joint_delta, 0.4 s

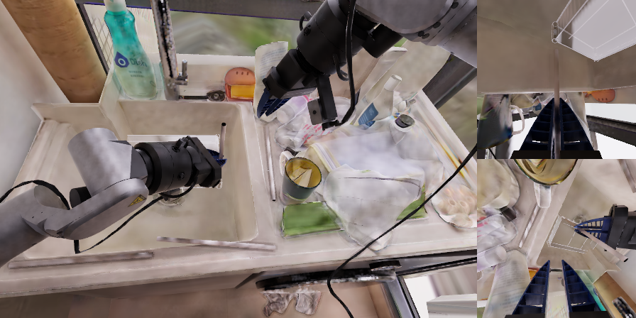R joints -79 -59 57 -84 84 -76 -73, 473 -128 144, 9 32 -94, -44 87 25, 21. L joints -32 37 -44 -109 -142 -44 89, 422 -38 34, 48 -64 -60, 82 57 5, 9. Camera 115 7 507, 53 -15 -83, -10 -99 12

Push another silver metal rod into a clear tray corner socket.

R476620596676628527663501 L479500486512510499509491
